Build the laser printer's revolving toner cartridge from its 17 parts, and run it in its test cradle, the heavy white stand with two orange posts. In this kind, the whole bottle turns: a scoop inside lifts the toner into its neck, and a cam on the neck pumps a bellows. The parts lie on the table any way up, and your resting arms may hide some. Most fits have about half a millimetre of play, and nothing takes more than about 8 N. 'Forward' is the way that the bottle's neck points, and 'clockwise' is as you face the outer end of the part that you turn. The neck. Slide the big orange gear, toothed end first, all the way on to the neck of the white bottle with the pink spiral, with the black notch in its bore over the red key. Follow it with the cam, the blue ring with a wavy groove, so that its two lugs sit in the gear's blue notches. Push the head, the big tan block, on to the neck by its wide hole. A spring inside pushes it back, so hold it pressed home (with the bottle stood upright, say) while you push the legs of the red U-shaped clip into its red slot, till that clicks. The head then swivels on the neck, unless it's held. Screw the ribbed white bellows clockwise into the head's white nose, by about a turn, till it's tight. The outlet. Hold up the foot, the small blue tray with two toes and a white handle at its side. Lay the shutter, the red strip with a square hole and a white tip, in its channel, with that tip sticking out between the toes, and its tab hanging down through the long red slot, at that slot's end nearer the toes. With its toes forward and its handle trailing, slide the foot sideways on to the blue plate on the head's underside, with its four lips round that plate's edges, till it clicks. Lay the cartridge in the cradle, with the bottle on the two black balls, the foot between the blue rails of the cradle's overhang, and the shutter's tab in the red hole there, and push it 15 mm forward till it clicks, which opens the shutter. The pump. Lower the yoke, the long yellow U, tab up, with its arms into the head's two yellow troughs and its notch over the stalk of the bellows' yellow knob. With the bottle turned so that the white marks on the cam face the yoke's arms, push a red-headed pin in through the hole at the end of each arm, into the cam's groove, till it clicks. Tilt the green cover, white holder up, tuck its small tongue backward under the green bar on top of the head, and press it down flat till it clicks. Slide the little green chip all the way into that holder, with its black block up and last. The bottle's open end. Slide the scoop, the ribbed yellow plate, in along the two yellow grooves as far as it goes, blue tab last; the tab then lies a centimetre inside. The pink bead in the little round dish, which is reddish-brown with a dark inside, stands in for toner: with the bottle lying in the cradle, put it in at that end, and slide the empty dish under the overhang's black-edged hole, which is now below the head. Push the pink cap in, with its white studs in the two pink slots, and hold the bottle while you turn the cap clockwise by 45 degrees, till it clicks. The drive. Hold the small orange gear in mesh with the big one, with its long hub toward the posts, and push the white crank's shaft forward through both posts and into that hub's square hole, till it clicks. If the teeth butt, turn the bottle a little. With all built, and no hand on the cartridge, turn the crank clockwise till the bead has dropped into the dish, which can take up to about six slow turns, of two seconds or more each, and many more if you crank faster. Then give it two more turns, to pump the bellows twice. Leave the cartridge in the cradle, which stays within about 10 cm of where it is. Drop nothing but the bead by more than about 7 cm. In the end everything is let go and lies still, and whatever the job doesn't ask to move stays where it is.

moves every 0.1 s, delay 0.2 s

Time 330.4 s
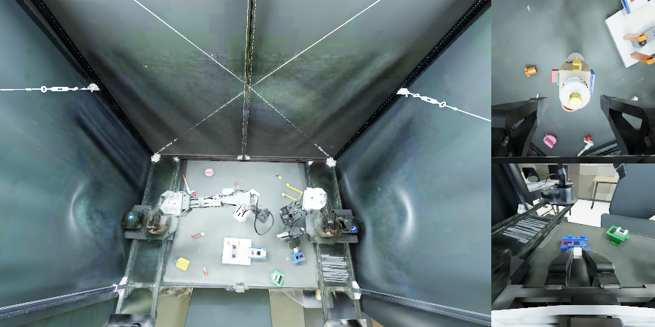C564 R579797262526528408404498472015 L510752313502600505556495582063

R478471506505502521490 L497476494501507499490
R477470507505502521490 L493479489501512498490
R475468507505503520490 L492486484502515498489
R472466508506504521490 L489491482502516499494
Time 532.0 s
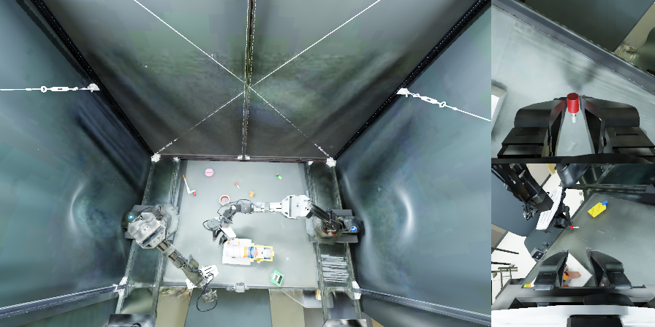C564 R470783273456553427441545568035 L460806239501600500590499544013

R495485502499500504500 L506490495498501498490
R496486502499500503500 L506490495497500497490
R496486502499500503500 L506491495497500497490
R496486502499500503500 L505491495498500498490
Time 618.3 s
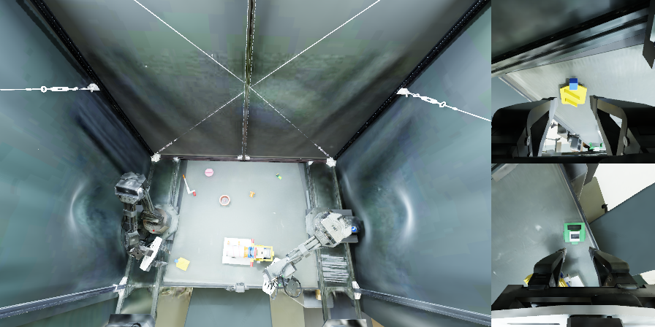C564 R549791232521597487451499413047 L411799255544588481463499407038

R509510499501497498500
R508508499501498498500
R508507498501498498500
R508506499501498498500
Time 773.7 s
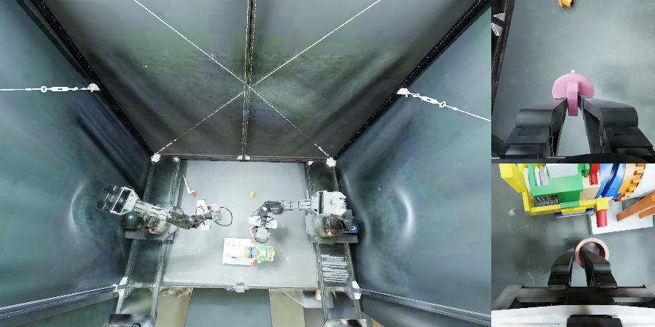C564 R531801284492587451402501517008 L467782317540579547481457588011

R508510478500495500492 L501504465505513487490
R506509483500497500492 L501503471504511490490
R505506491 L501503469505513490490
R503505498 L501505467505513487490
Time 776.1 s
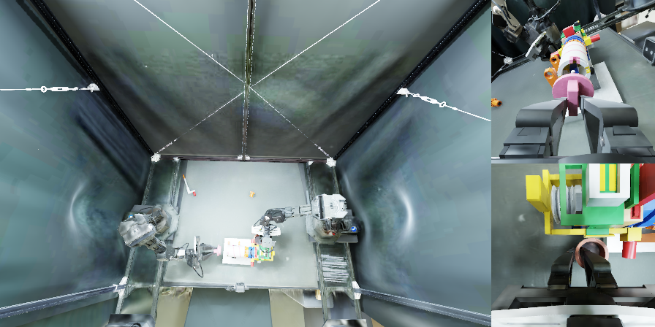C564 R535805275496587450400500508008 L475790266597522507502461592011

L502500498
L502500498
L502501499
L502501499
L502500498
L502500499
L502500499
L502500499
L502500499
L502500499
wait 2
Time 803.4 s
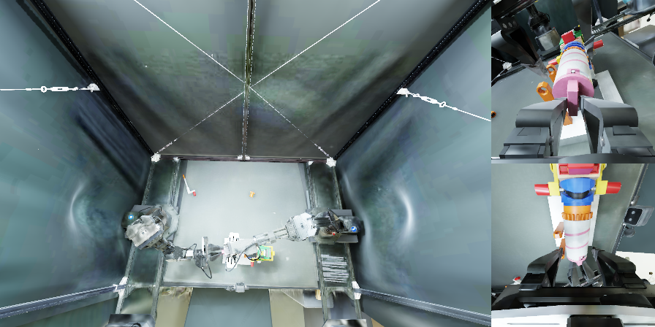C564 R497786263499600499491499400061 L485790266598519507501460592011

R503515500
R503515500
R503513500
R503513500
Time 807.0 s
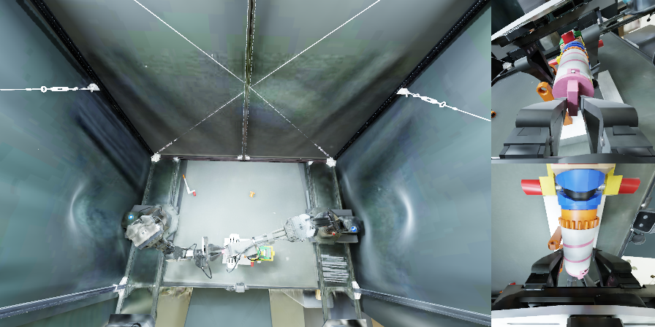C564 R498794262499600500493500400052 L485790266598519507501460592011

R500500500500500500493
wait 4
L500500500507500500490
L500500501514500500490
L500500501518499499490
L501500500518499499490
L500500500518499499490
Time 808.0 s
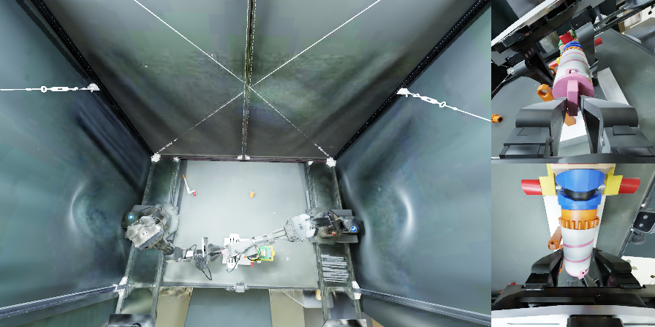C564 R498794262499600500493500400052 L485790266598518509501450586011

L500500500518500499490
L500500501519500499490
L500500501519500499490
L500500501518499500490
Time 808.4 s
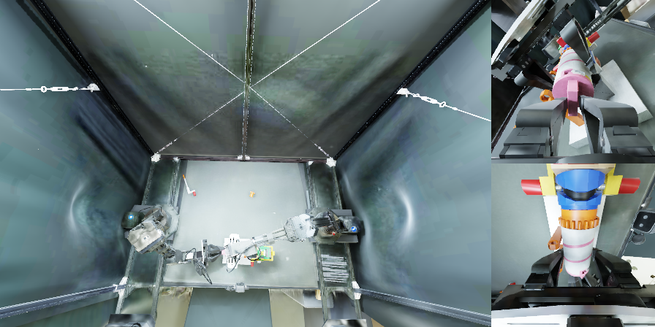C564 R498794262499600500493500400052 L485790266598514513500431572011

L500500500516499500490
L500500501515500500490
L500500501514500499490
L500500501512500499490
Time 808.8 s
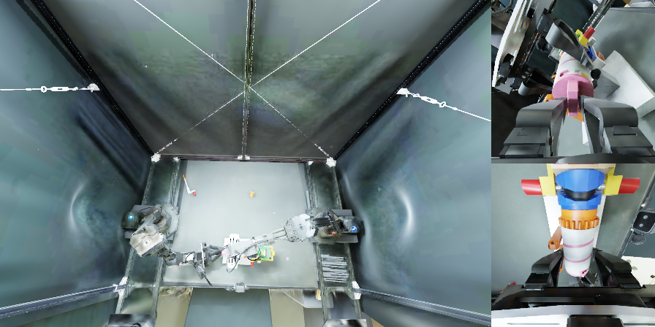C564 R498794262499600500493500400052 L485790265598510516500416554011

L500500500511499499490
L500500500511499500490
L500500501510499500490
L500500501509500500490
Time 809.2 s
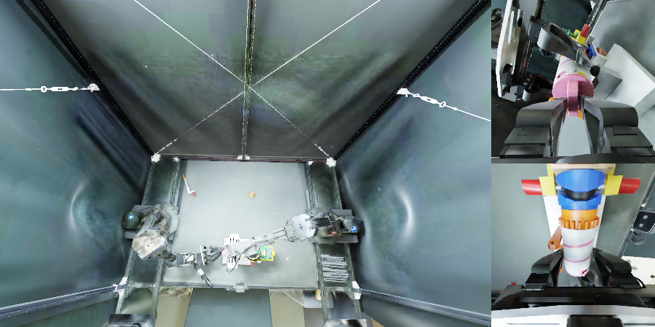C564 R498794262499600500493500400052 L485790265598506517499408540011

L500501501509500500490
L500501501509500500490
L500500500500500500490
L500500500500500500490
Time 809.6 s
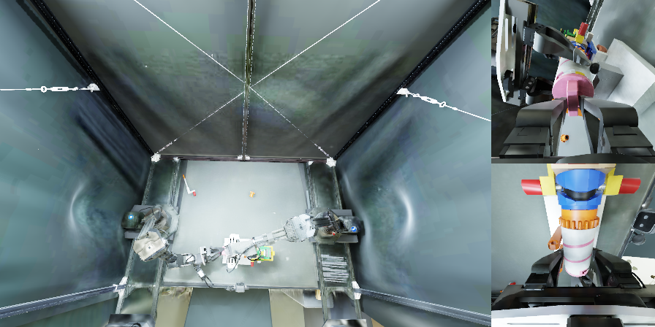C564 R498794263499600500493500400052 L485790265598504518499405530011

hold
hold
R500500501500500500514 L500500500500500500523
R500500501500500500512 L500500500500500500523
R500500501500500500509 L500500500500500500518
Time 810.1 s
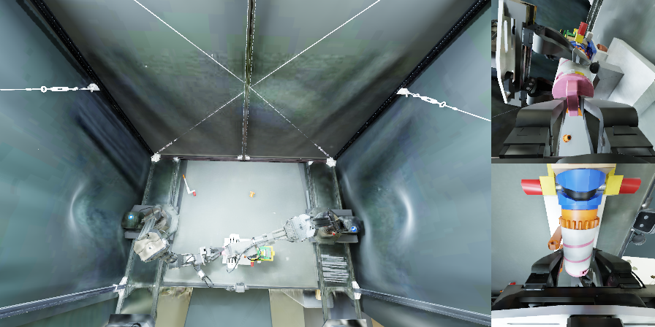C564 R498794262499600500493500400053 L485790265598504518498404529014

hold
hold
hold
hold
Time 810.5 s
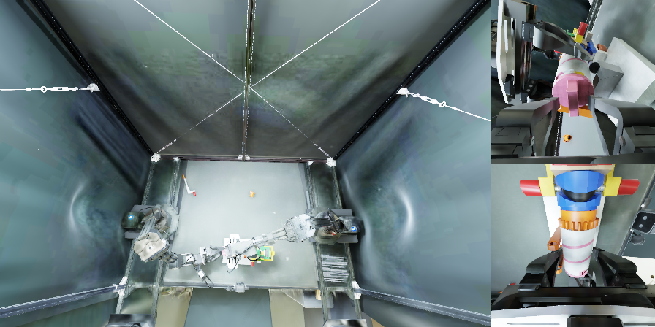C564 R498794262499600500493500400062 L485790265598504518498404529033

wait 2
R499484502 L488499500498498500500
R499469502 L477497501497497499500
R497456502500501501500 L468495499496497499500
R496462502499502503500 L476495498
R494463512497506504500 L484493507495495498500
R492463523496510505500 L489493517492491497500
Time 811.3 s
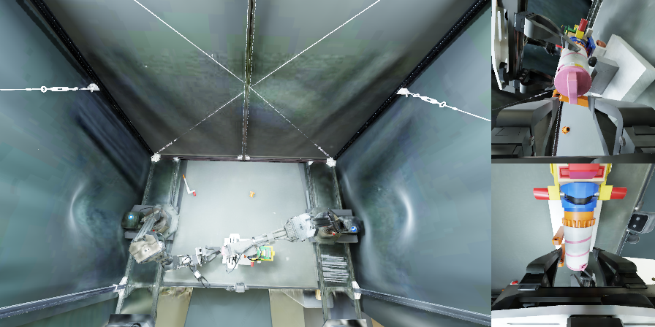C564 R499788263502600501493501400062 L479790265598504521497405531034

R490459530496513506500 L489492520491489496500
R489462536495516507500 L488492522490488496500
R490465537494518507500 L487492523488487496500
R492473529494515506500 L489494518490490497500
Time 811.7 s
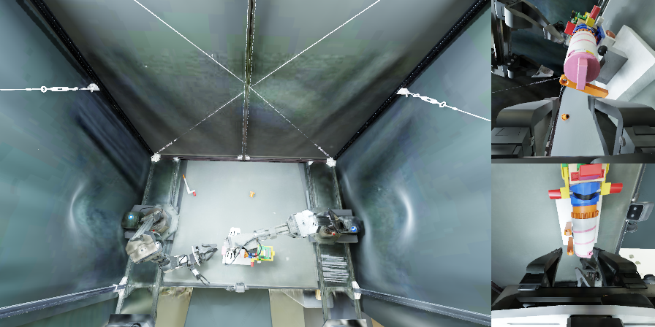C564 R498779269499600498483498401062 L475788270595504531491408539034

R493478530494516506500 L488494520490488496500
R493480532494519506500 L486494524488486495500
R492483533493521506495 L483494527487484494500
R491485534493522507495 L482495528486483495500
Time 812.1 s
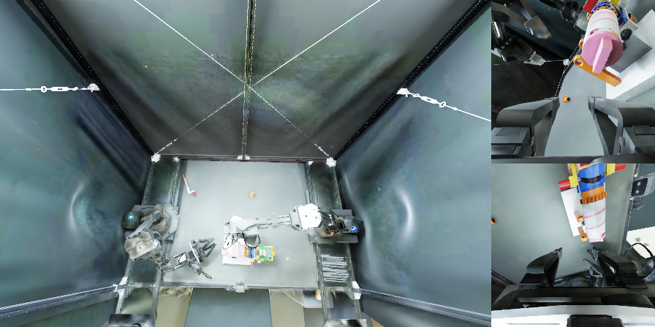C564 R494772279493599492465490407062 L472787277589505545480415548034

R491488532493523507493 L482496528486482495500
R490491530493522507500 L482496528486482495500
R489494528492522507494 L482498529487481495500
R489495526493522507500 L482498527487482495500
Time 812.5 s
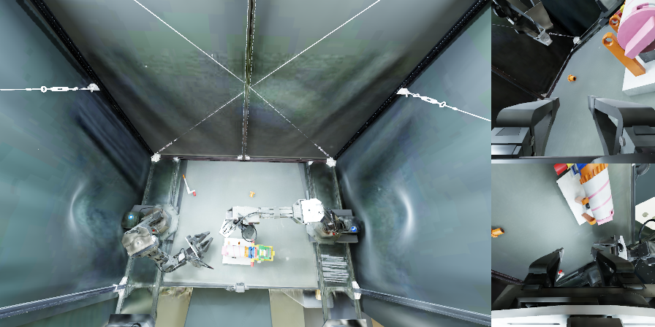C564 R490769290484598488443480420056 L466786286579509561464426557034

R488497526493522507495 L482499526487482495500
R488498524493522507500 L481500525487482495500
R487500525492522507495 L482501525487482495500
R487501525492522507500 L482502524487482496500
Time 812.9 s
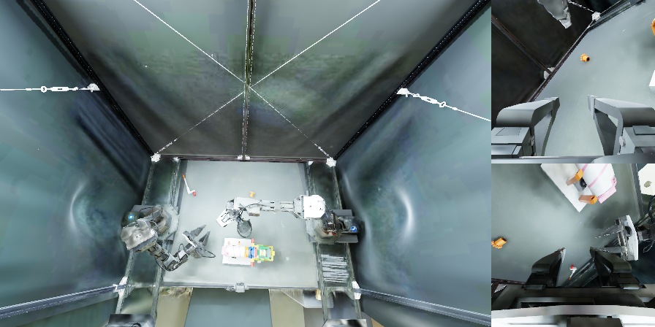C564 R486770299474595485426471439050 L461786295564516575447439558034

R487503525492523507500 L483503523487482496500
R487504524492523507500 L483503522487482496500
R487505525493522507500 L484503522487482496500
R487507525492522506500 L484504522487482496500
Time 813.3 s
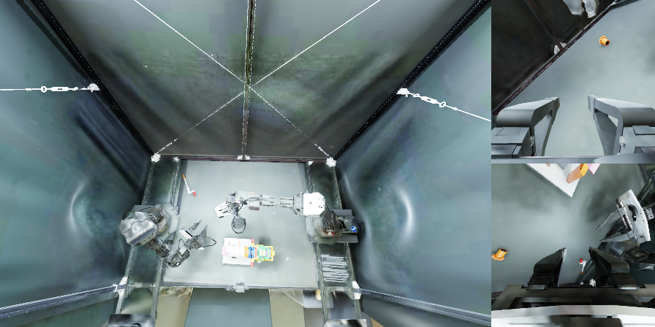C564 R480772307464592485416461463047 L455786302548526584431452554034

R487510526492523506500 L485504521487482496500
R487514526492523505500 L487504520486482496500
R487515526492522505500 L488504521486482496500
R487515527492522506500 L489504521486482496500
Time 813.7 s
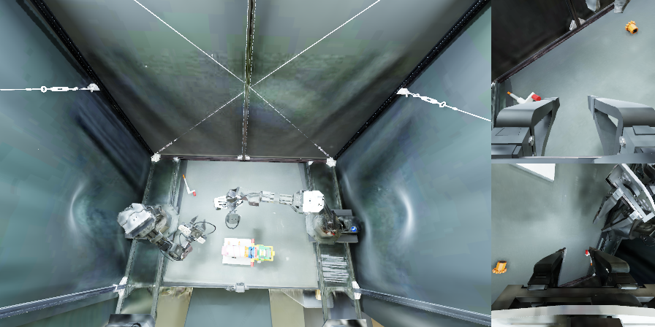C564 R475774315454588489412453489047 L450788309530539587418464545034

R487516529492522506500 L489504522487482495500
R487516529492522506500 L490504522487483495500
R487515531492522506500 L490503523487483495500
R487514533492523506500 L491503524487483496500
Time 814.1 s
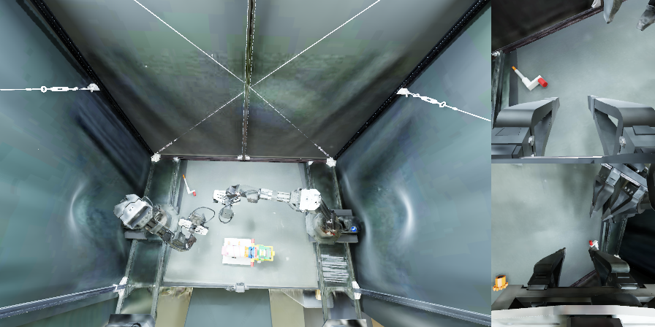C564 R470779325446584494416448516047 L447789317514553584408476530034

R487514535492523506500 L491502527487483496500
R485511539493522507500 L490502529487483495500
R483505542494521508500 L489501530487484495500
R483501545495520508500 L487502530488486496500
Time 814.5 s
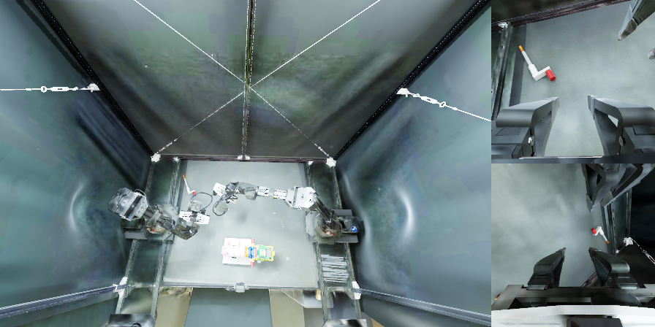C564 R466786336442581501426447542047 L444789325500566575402487512034

R486497536496516507500 L489502522492490497500
R490495522498509505500 L486502524492489496500
R493492510499504504500 L482502528490488496500
R493491504500502504500 L485502524492490497500
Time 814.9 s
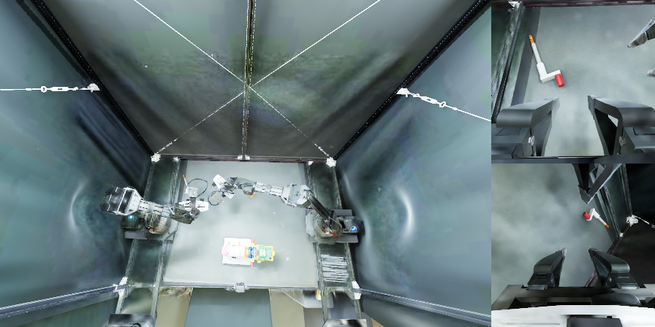C564 R462790349439579508439447559047 L441789335492575565400494495034

R494490504500502504500 L481503523492489497500
R494491504500502503500 L478504522490489497500
R495491503500502503500 L480504519492490498500
R495492503499502503500 L476505518491488497500
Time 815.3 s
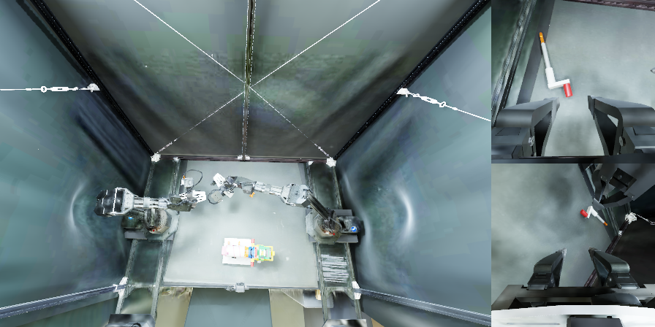C564 R462790350438578509441446560047 L435790344488582555402498482034

R495492503499501503500 L474507516488488496500
R495491503499501503500 L473517515489487496500
R495491504 L479523510491490496500
R495491503 L487525505493495497500
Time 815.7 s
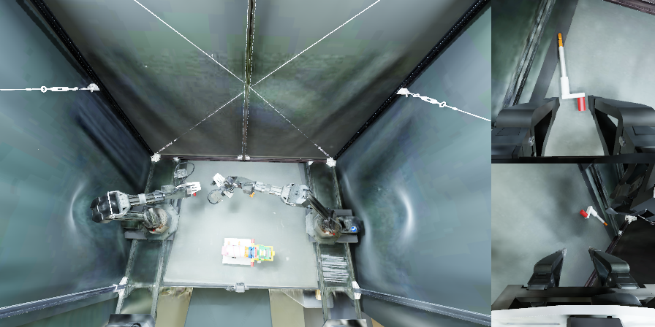C564 R462790350438578509441446560047 L425791351484589543406499466034

R496492503 L492519502495498499500
R495491503500502503500 L494518501
R496492503 L497517499
R496492504 L498516499
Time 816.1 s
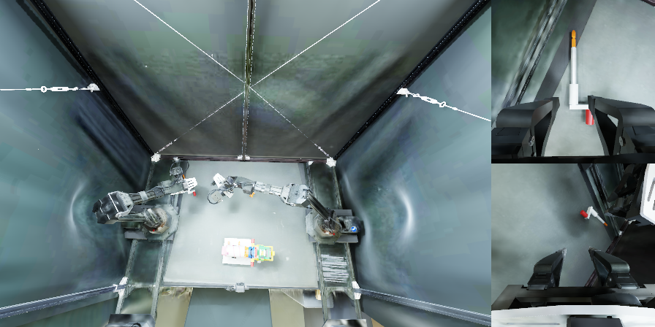C564 R462790350438578509441446560047 L421798354484592535409500459034

R496491504 L498514500
R496492503 L497512500
R496492503 L497512499
R496492503 L497512499
